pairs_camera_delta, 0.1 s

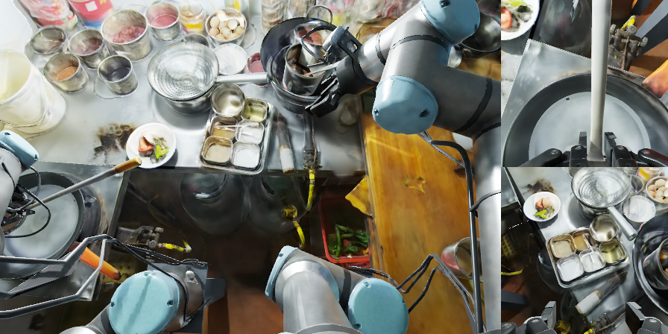R 157 -160 652, -35 13 93, 53 -79 31, 77. L -597 109 750, 7 36 93, 23 90 -36, 23. Camera 988, -1 -38 -93

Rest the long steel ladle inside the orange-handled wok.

R: position x=+0 y=+0 z=+0 grip=-1 | L: position x=+2 y=+3 z=+12 rotation rx=+0.0 ry=+0.0 rz=+0.1 grip=-23
